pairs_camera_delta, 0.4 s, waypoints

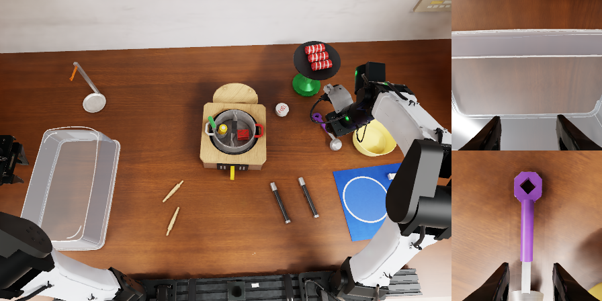R 312 -69 826, -9 15 98, 91 -39 14, 33. L -463 47 642, 1 36 93, 2 -93 36, 40. Camera 796, 0 -36 -93

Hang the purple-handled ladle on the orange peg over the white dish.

R: position x=-2 y=+11 z=+21 rotation rx=-1.1 ry=+0.2 rz=+0.5 grip=-1 | L: position x=+0 y=+0 z=+0 grip=-1
